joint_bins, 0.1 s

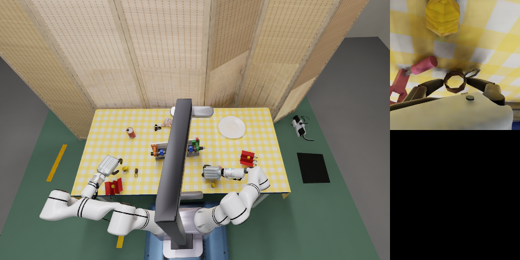R joints 38 -94 4 -39 -150 74 -15, 343 -167 22, 49 10 -87, -19 98 1, 36, tips -7 71 134, -6 129 141, -14 89 85, -32 88 81, -51 93 79. L joints -16 -51 3 -92 101 74 1, 331 373 193, 19 -32 -93, 87 -39 31, 34, tips 13 67 134, 16 124 141, 20 86 84, 37 87 77, 56 94 73. Camera -163 -44 1365, 53 -3 -85, -5 -100 1

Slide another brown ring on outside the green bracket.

129 140 128 108 128 121 122 0 128 128 128 128 128 128 128 128 128 128 128 128 128 128 128 128 128 128 128 128 128 128 91 128 128 128 128 128 128 128 128 128 128 128 128 128 128 128
